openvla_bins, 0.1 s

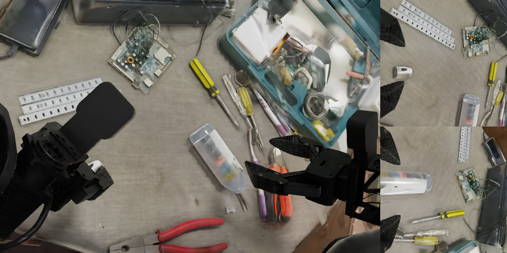R 116 47 783, -76 -24 61, 65 -44 62, 80. L -157 43 650, 2 -6 100, 68 73 3, 58. Camera 733, 43 -27 -86

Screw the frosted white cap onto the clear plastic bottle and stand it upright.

123 128 128 126 128 126 216 130 132 131 121 122 128 158
